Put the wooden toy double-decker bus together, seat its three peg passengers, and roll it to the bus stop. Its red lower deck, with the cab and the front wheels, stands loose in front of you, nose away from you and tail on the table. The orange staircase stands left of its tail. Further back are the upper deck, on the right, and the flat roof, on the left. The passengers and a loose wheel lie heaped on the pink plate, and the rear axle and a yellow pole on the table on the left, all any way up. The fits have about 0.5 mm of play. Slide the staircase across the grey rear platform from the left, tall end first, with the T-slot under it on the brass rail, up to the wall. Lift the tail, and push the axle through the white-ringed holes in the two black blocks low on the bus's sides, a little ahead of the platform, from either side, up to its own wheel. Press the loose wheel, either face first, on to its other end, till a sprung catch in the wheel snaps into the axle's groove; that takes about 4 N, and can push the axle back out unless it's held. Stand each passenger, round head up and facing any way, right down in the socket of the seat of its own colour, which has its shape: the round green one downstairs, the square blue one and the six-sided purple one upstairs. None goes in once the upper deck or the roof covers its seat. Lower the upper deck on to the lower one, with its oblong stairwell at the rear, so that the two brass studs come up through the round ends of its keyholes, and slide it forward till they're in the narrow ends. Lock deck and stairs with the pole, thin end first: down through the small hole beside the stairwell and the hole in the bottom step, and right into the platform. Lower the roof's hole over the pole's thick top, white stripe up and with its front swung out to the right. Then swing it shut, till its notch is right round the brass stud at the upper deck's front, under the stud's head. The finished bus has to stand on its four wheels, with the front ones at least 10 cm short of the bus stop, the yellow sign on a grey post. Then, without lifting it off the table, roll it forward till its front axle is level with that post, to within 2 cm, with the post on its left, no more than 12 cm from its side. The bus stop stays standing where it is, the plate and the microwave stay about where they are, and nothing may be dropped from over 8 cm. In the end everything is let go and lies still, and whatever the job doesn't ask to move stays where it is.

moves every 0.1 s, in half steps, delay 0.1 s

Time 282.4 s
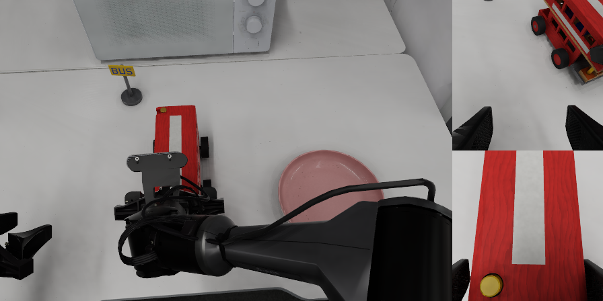C557 R481644319496581559600500507089 L431628301535566566593485465059

R500506502
R502504502
R502504502
hold
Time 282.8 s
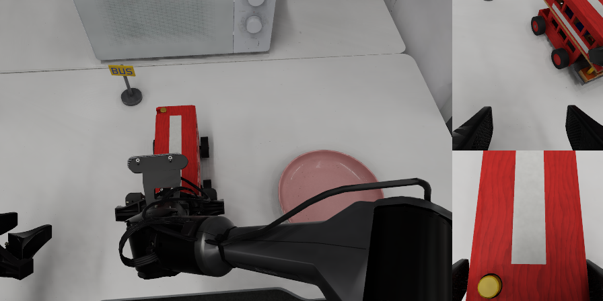C557 R481644319496581559600500507089 L431628301535566566593485465059

hold
R500502502500502500481
R500500502500502500481
R500500502500500500490
R498500500500500500495
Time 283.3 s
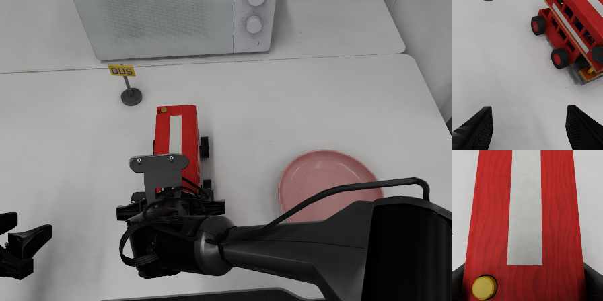C557 R482645320497581559600499506076 L431628301535566566593485465059

R498500500500500500495
R498500500500500500495
R498500500500500500505
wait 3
R498500510
R497502518
R496500538
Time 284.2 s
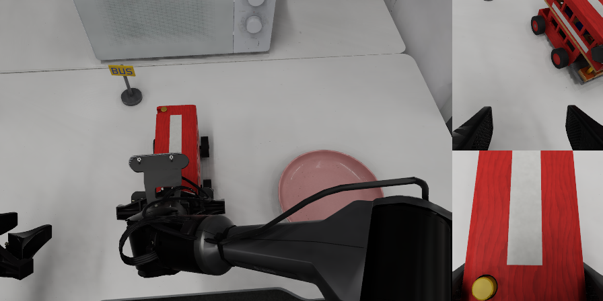C557 R482645320497581559600499506076 L431628301535566566593485465059

R496500554
R497500564
R497498568
R497498568
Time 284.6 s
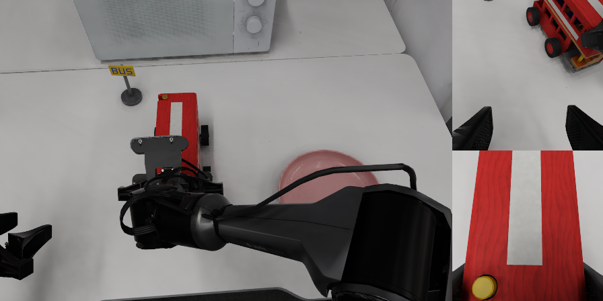C557 R481645329497580560600500505076 L431628301535566566593485465059

R497498568
R497498568500496500500
R497498566
R495498566
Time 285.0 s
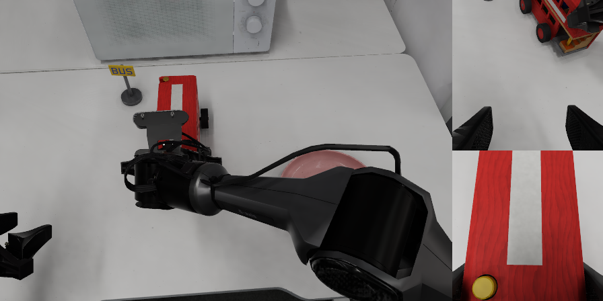C557 R480645341497580560600499505076 L431628301535566566593485465059

R495498566
R496498544
R496498540
R496498536
